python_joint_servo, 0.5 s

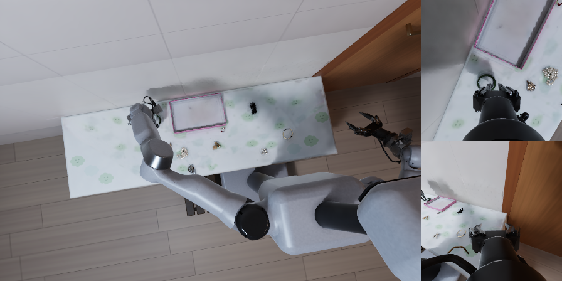R joints -120 58 82 114 31 -20 -51, 288 -438 231, 71 33 -62, 40 -92 -3, 88. L joints 157 39 -64 -48 -51 2 45, 455 576 27, 0 0 -100, -91 -42 0, 25. Camera 212 297 1284, 8 -2 -100, -17 -99 0
right.servo_j([-2.095, 1.004, 1.440, 1.987, 0.535, -0.356, -0.886])
right.gripper.move(0.088)
left.servo_j([2.747, 0.686, -1.115, -0.838, -0.894, 0.033, 0.793])
left.gripper.move(0.025)

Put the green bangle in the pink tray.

left.servo_j([2.763, 0.719, -1.055, -0.815, -0.959, 0.004, 0.761])
left.gripper.move(0.020)
